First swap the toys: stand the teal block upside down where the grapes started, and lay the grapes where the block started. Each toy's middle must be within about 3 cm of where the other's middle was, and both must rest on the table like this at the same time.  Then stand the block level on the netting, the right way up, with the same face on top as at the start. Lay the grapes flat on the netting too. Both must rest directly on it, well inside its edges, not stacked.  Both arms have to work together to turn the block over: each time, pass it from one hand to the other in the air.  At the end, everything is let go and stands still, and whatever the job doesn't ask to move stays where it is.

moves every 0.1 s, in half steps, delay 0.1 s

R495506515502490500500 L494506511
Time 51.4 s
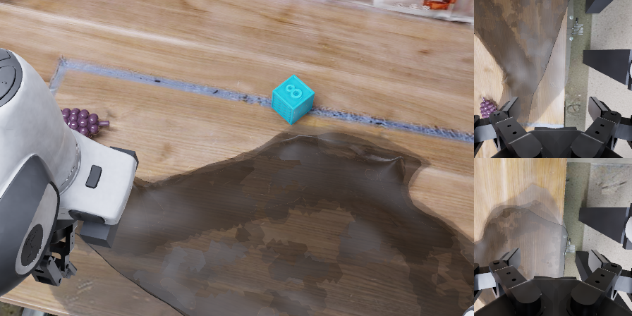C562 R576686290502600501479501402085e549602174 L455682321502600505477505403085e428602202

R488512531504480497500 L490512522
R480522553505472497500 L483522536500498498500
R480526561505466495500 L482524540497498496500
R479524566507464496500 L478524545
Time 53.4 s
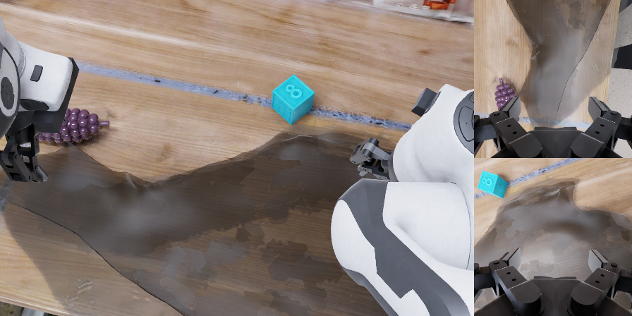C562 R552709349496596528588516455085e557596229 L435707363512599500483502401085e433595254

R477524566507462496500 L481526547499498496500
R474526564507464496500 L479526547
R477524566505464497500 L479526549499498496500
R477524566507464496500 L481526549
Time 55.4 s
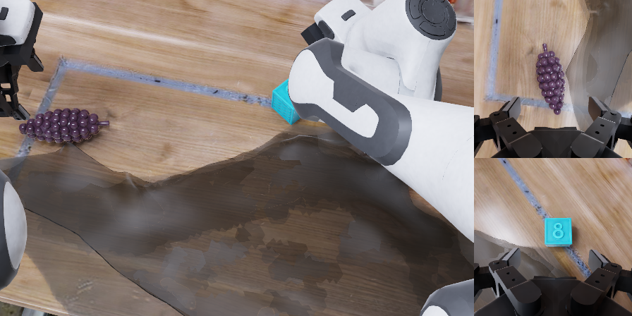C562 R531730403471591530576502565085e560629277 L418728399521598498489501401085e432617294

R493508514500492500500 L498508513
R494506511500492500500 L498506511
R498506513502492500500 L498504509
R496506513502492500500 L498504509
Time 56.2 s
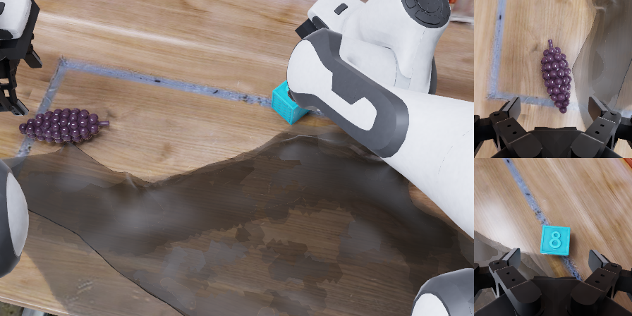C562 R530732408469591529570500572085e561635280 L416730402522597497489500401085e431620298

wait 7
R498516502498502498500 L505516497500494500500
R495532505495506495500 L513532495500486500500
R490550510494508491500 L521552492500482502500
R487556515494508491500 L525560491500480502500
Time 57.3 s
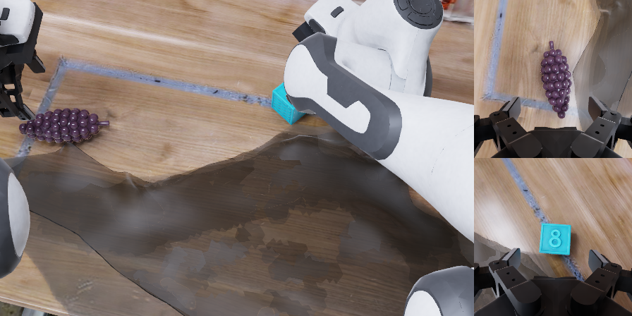C562 R529737408472592527571501570085e560638282 L418734401523597498495499400085e431621298

R491550514495506495500 L521556494502484502500
R496544513497506496500 L514550497502488502500
R498532511 L510540498500492500500
R492526510 L510534500
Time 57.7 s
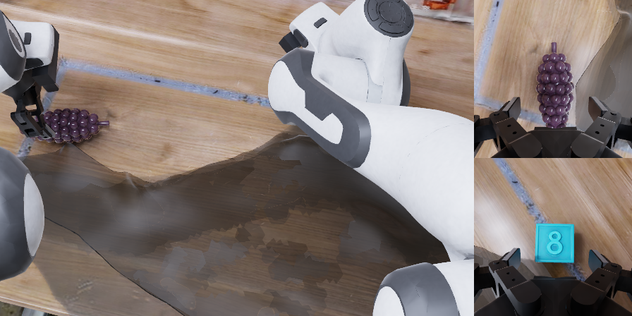C562 R527747410476594525574501567085e556646286 L422745400523597501506500400085e433623300

R494522509 L507528503
R498520509 L505524503
R497518507 L503520504
R495516507 L503518504
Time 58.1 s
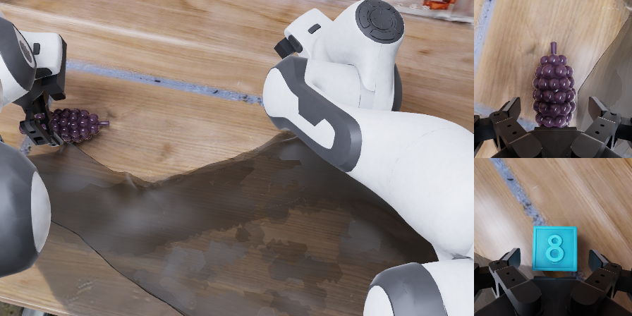C562 R526752412477594525575501567085e555650287 L424751399523597501507499400085e434625302

R497514507 L503516504
R499512506 L503516504
R499508504 L502512502
R497508505 L500512502
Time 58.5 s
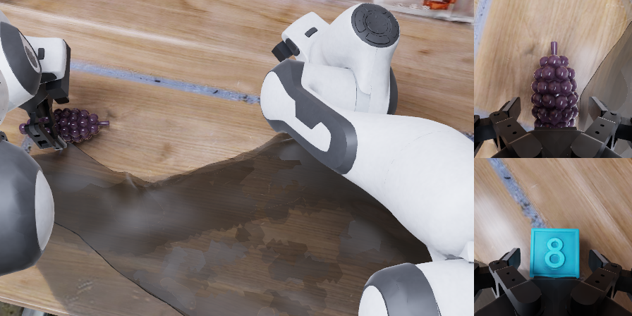C562 R525755412476594526575501567085e554653288 L425754400523597501507499400085e434627303

R497510505 L502514502
R499510504 L502514502
R500506502 L501508504
hold
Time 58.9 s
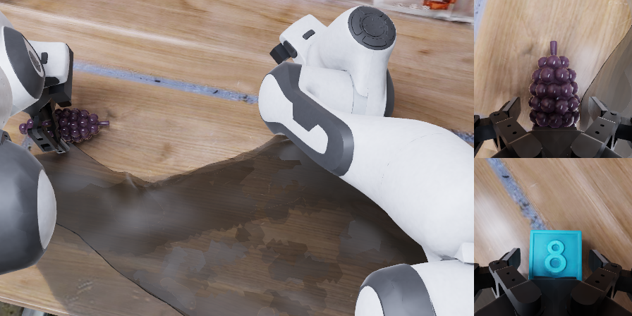C562 R524757413477594525575501567085e554655288 L425756399523597501507499400085e434628304

hold
hold
hold
R500498500500500498460 L500502500500500502460
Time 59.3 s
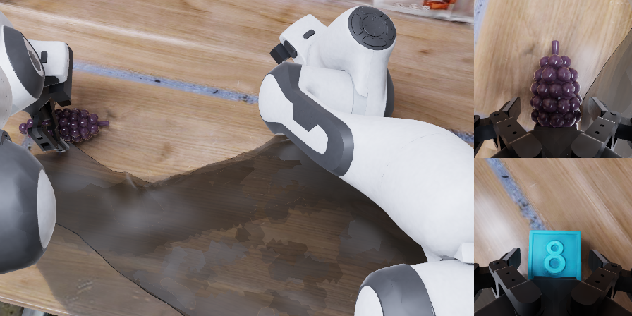C562 R524757413477594526575500567085e554655289 L425756400523597501507500400085e434628304

R500498500498500498460 L500500500500500502460
R500500500498500500460 L500500500500500502460
R500500502500500500460 L498500498500500500460
R500502502500500500460 L498500498500500500460
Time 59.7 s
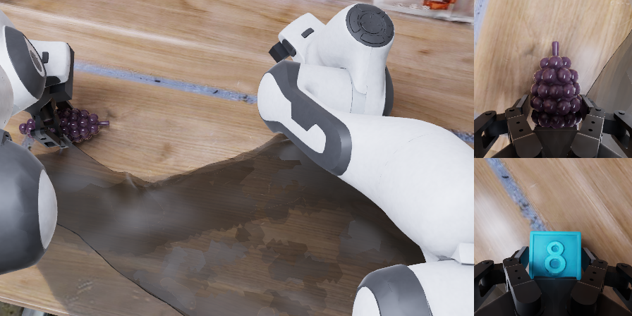C562 R524756413477594525575500567060e553656289 L425756400523597501507500400056e434628304

R500500500500500500460 L498500498500500500460
R500502500500500500460 L500500498500500500460
R500502500500500500460 L500500500500500500460
R499468496498502502460 L506468501500498500460
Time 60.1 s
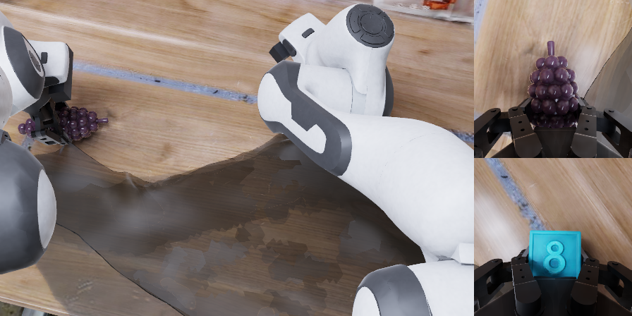C562 R524756413477594525575500567051e554655288 L425756400523597501507500400044e434628304

R500434492 L513436502500498500460
R500402471489510508490 L539418502
R501400455480516514490 L560426502498496502490
R502428447476518515490 L572466504498494502490
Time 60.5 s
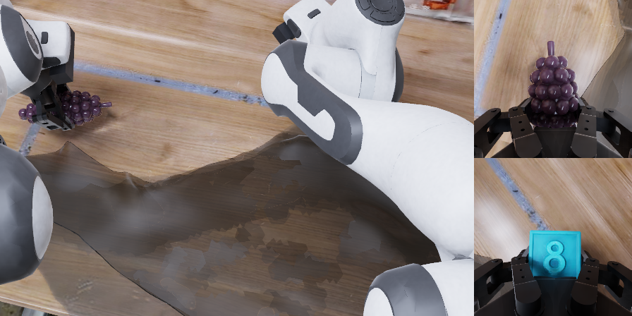C562 R524742410475594522578506562051e555646285 L430744401523597502508500400044e435623300

R502448449479522517490 L568490505
R499460443477524517490 L558502507500496502490
R498458439477524519490 L559500511500494502490
R500452441475522519490 L567498509
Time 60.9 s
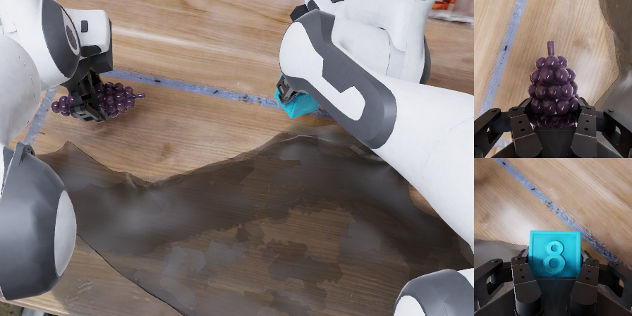C562 R525731399467594511586525545051e558634280 L445741402523597502511500401044e441621298

R501454443475524519490 L567500509500496500490
R500458441475524519490 L563502510500494500490
R498458441477524519490 L564500512
R499458443477524519490 L566498511500496502490
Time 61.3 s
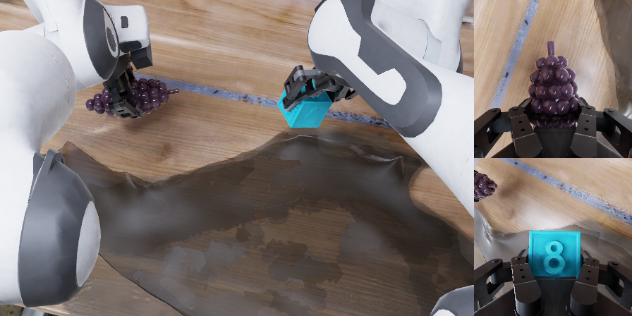C562 R525722388456590502588543522051e562626274 L459741404523597503514500401044e446622298

R498460449475524519490 L566498511500494502490
R497466456475524519490 L563500510500494502490
R498472462477524519490 L564500512500496500490
R498476468477524519490 L566500511500496500490
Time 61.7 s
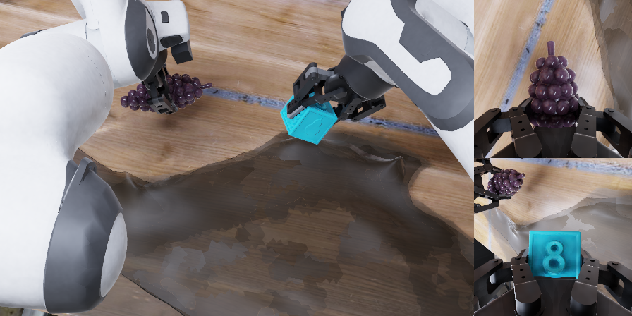C562 R525714378444583495583556497051e565620269 L473740406522597504517500402044e451624299

R496478472475524519490 L566500511500494500490
R496482482475524519490 L565500509
R497486486477524519490 L566500511500496502490
R496490489477524519490 L566500511500494502490
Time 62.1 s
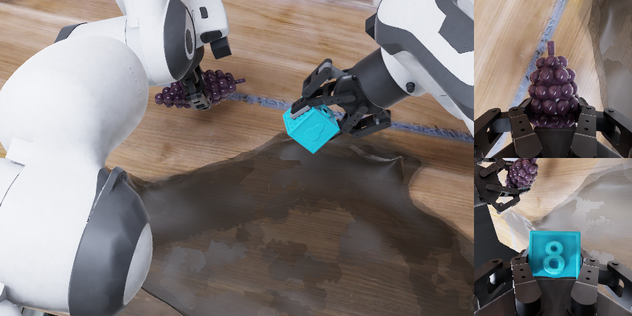C562 R525710373433574493572563471051e568618267 L488740408523597504520500402044e456627300

R496492491477524519490 L566500511
R495492495477524519490 L563498510500496502490
R495492495477524519490 L563498510500494500490
R496492493477524519490 L565498509
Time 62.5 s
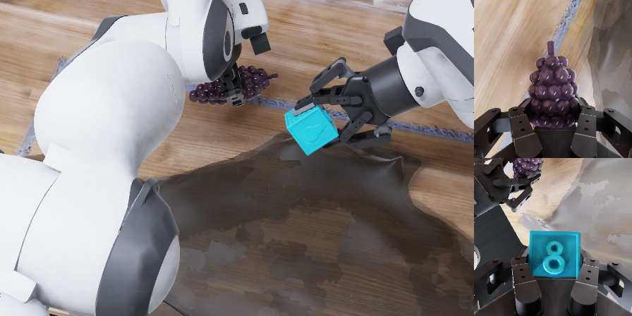C562 R525709372423563494556564447051e570618266 L502740410522597506524500403044e461631301

R496490493475526519490 L566500511498496502490
R498488492477526519490 L566504511498494502490
R496488493477524519490 L564508512
R496490493477524519490 L553520510500496502490
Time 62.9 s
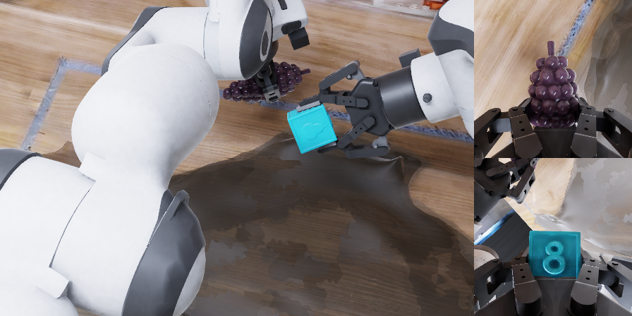C562 R525708371415552499536558427051e573618266 L516741411522597506527500404044e467637302

R496490493477524519490 L543528510
R498490492477526519490 L528532509
R498488492477526519490 L520532506
R497490495481524516490 L509526504500498500490
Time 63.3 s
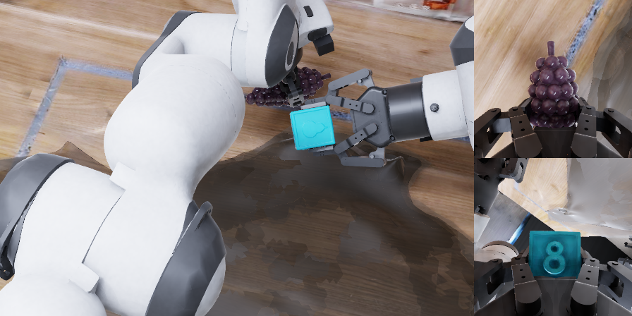C562 R525706369409540507514547413051e574617264 L524747412521598506528500404044e471644304

R497492495482522514490 L507524503
R497492496486518511490 L504520501
R497492496490514510490 L503518504
R498494498495506505490 L503514504
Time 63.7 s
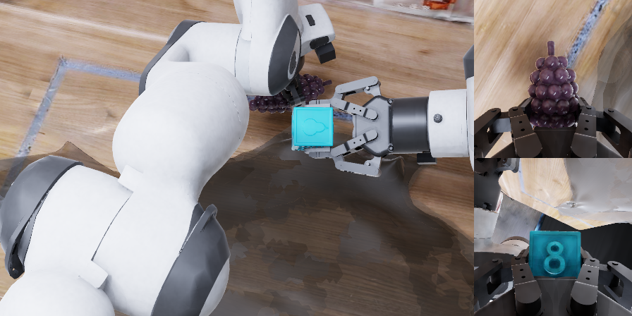C562 R525705369407533516497536407051e575615261 L525752413521598506529500404044e472648305

L502512502
L502510502
L502512502
L502512502
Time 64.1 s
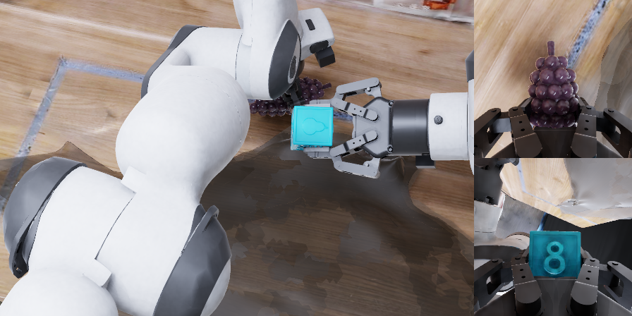C562 R525705368407532517495534406051e575614261 L525755413521598506529500404044e472650306

L502512502
L500504502
hold
hold
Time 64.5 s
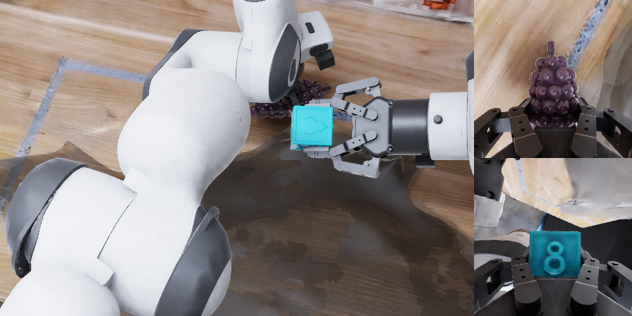C562 R524705368407532517495534406051e575614261 L525756413521598506529500404044e472651306

hold
L502500500500500500540
L500500500500500500540
L500500500500500500540
L500500500500500500533
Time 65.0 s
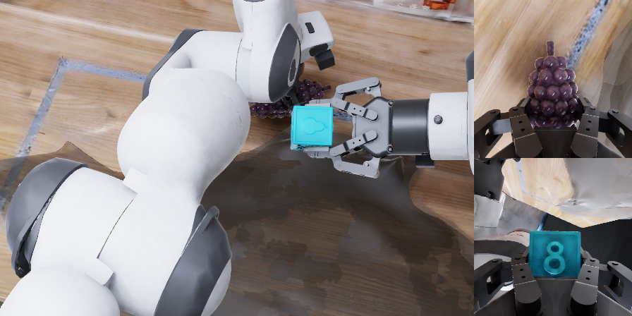C562 R524705368407532517495534406051e575614261 L525756413521598506529500404057e472651306

L496482499500500500524
L491462498500500500514
L487440495
L482432491
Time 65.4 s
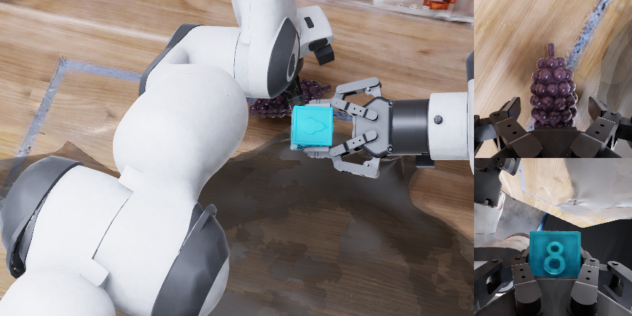C562 R524705368407532517495534406051e575614261 L525751413522597506529500404085e471647305

L478436484495496495500
L477440478491494487500
L475450468485492478500
L476458464482490473500
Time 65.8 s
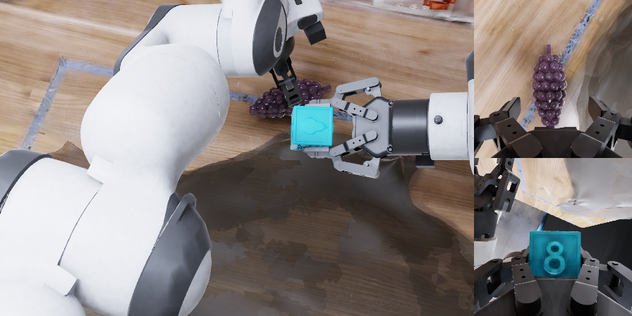C562 R524705368407532517495534406051e575614261 L521738410528596503532494406085e466637303

L480468459480488471500
L480472461480488469500
L482472459480488469500
L480472459480488469500
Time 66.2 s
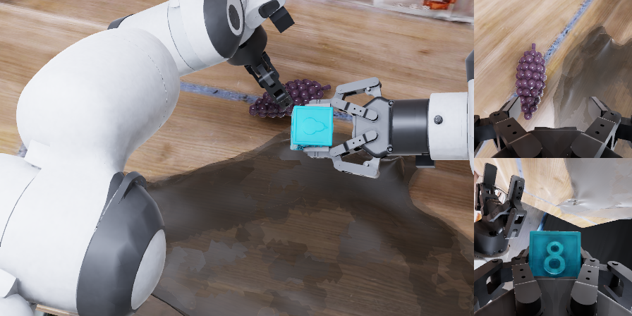C562 R524705368407532517495534406051e575614261 L517731402548588493537472411085e457629301

L480470459480488469500
L482470461480488469500
L480470461480488469500
L482470459480488469500
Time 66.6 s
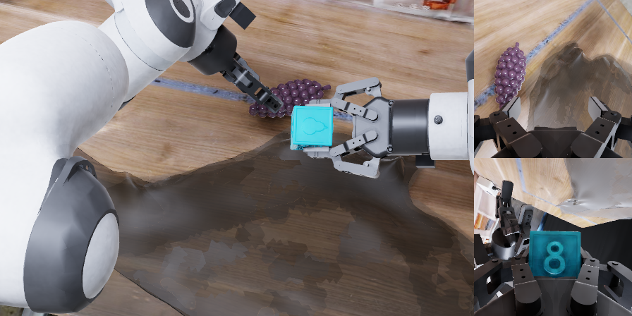C562 R524705368407532517495534406051e575614261 L513725395567573486536451421085e448624300

L482470461482486469500
L480472461482486469500
L480472459480488469500
L480470459480488469500
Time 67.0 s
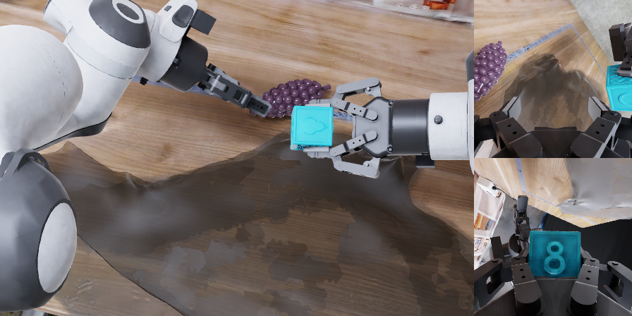C562 R524705368407532517495534406051e575614261 L509719387583553484530432433085e441620297

L480468463480488469500
L482468461480488469500
L482470461480488469500
L482470461480486471500
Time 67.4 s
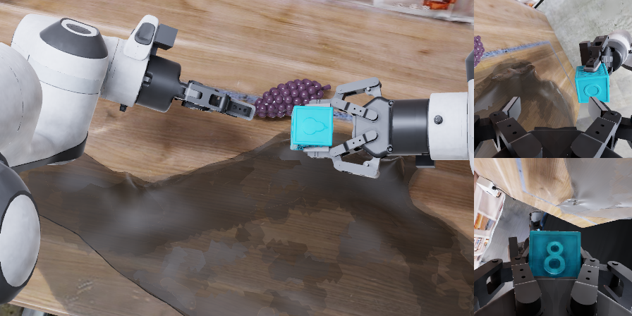C562 R524705368407532517495534406051e575614261 L504712379594531485518417447085e434618296

L496470460480486471500
L507470462482486471500
L530478467485490476500
L544484473488492482500
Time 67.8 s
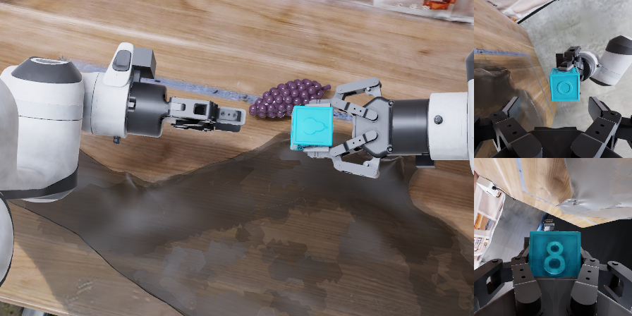C562 R524705368407532517495534406051e575614261 L504706372599508492504408461085e431616293

L556486483492496489500
L557492489495496495500
L546498495
L540500496
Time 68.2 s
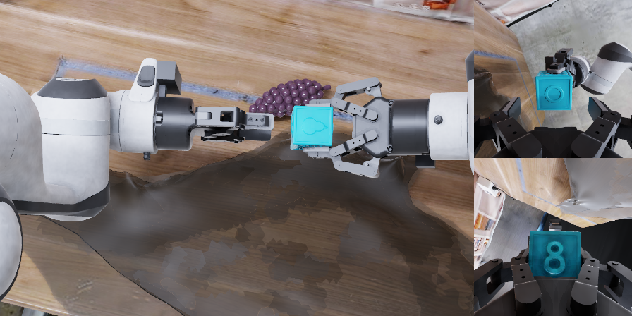C562 R524705368407532517495534406051e575614261 L515704369600500495498406466085e433616293

L530500498
L526500499
L522502500
L518502500
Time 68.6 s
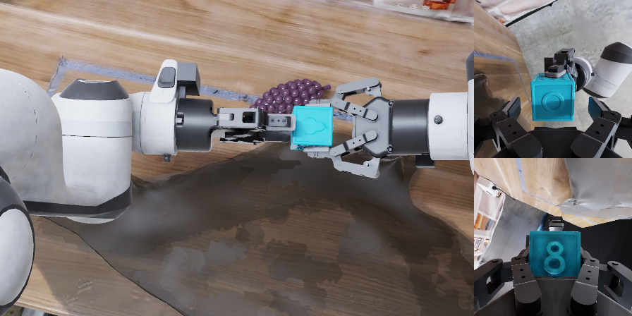C562 R524705368407532517495534406051e575614261 L522704368600501495499406466085e435616293

L516502501
L516502501
L512502500
L512502500
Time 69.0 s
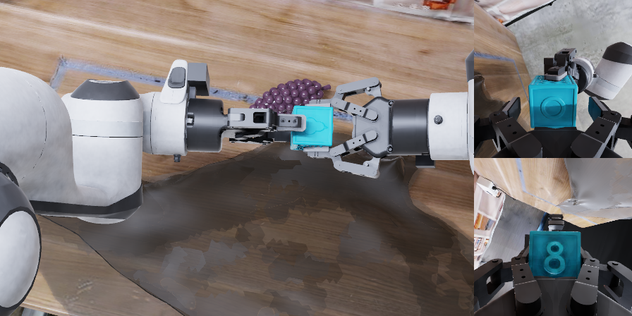C562 R524705368407532517495534406051e575614261 L525704368600501495499406466085e436616293

L512502500
L514502499
L508502500
hold
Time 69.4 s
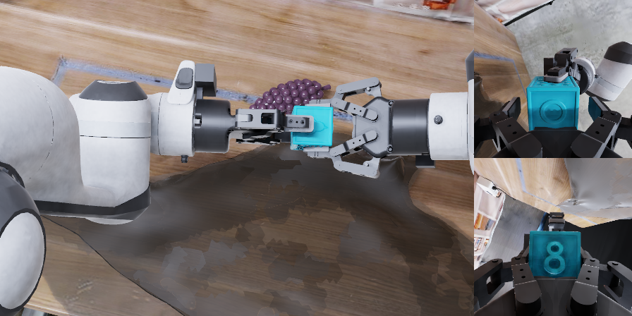C562 R524705368407532517495534406051e575614261 L527704368600501495499406466085e437616294

hold
hold
hold
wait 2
L500500500500500500460
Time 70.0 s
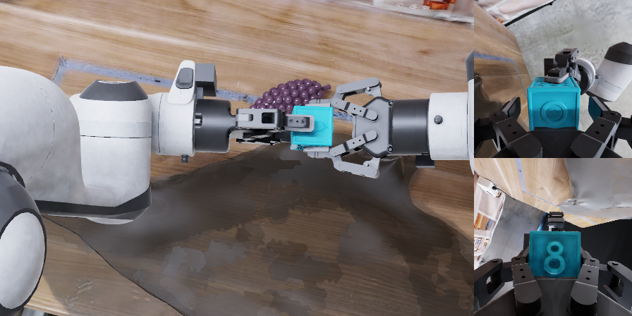C562 R524705368407532517495534406051e575614261 L527704368600501495499406466085e437616294

L500500500500500500460
L500500500500500500460
L500500498500500500460
L500500498500500500460
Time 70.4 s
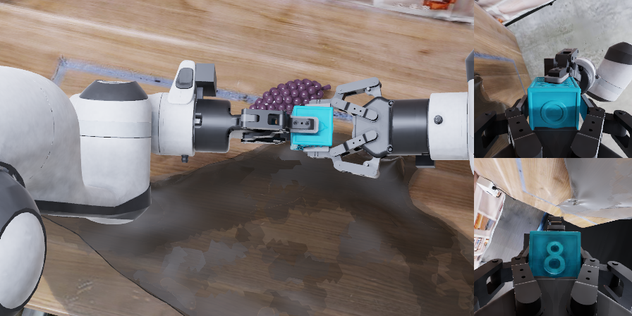C562 R524705368407532517495534406051e575614261 L527704368600501495499406466056e437616294

L502500498500502498460
L502500498500502498460
R502500500500500500534 L500498498500500498460
R500500500500500502534
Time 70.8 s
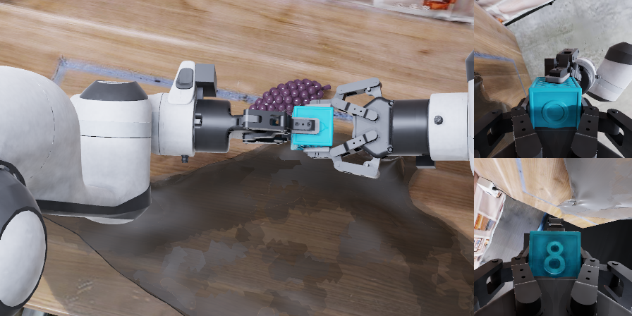C562 R525705368407532517495534406051e575614261 L527704368600500495499406466051e437617294

R500500500500500502534
R500500500500500500527 L500498500
R504500499500496508519 L482498502
R510500498499494516510 L462498502
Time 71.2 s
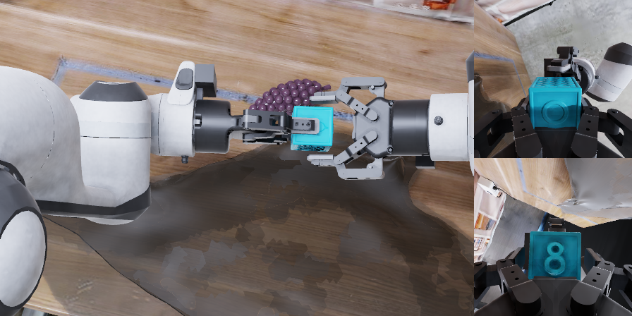C562 R524705368407531517495534406079e575615261 L527704368600500495498406466051e437616294

R518500500501492524500 L437500502500502502490
R521502502502490528500 L429502502501502504490
R515496501502488528500 L433508509500500512490
R513498504501490526500 L437512513500498518490
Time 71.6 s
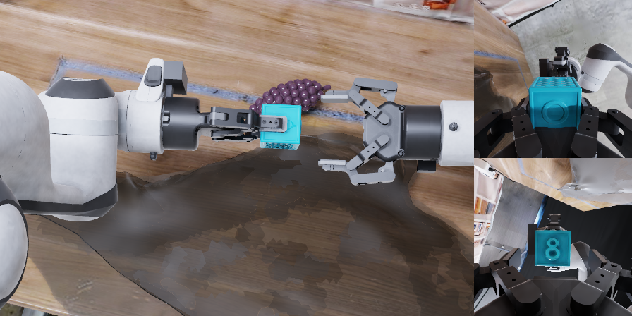C562 R527704368402515511494534406085e581621266 L514705369600503495501406466051e433615293

R515500501502492520500 L440518518499498527490
R512498500502492518500 L442522518498498529490
R506498499500494510500 L441526522498498531490
L443526522498498531490
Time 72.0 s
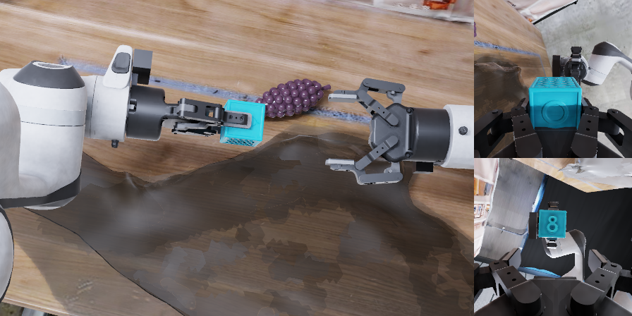C562 R530704368400500506494534406085e586629270 L501709373598521497519408467051e432612289

L442524524498498533490
L441524522498498533490
L441524522498498533490
L441526522498498531490
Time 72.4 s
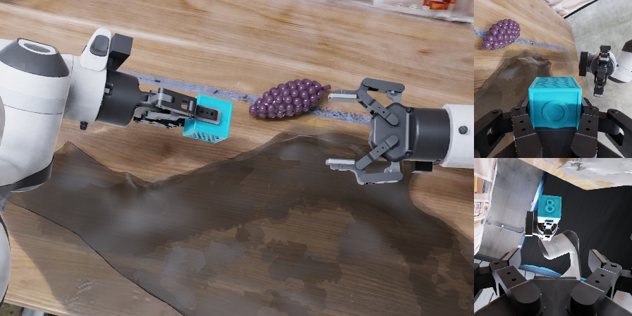C562 R530704368400499505495534406085e587630270 L488715378590544499541415468051e432611287

L441526522498498531490
L440526524498498531490
L440526524498498531490
L442524524498498531490
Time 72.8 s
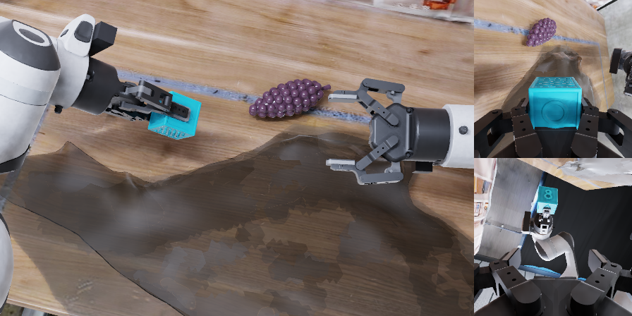C562 R530704368400499505495534406085e587630270 L475720383578563500560426470051e433610287

L442526524498498533490
L440526524498498533490
L440526524498498531490
L438528525500498531490
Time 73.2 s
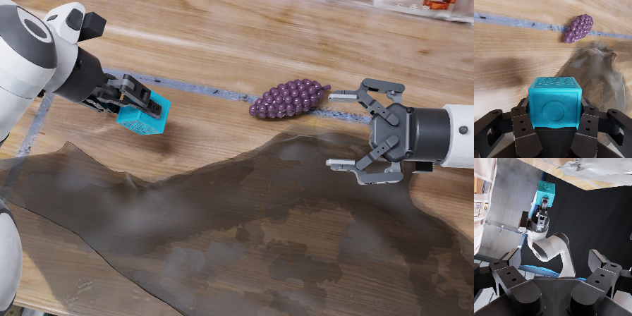C562 R530704368400499505495534406085e587630270 L463725388561579500576441472051e434611288

L438528525500498533490
L442526524498496533490
L442524524498496531490
L438524527498498531490
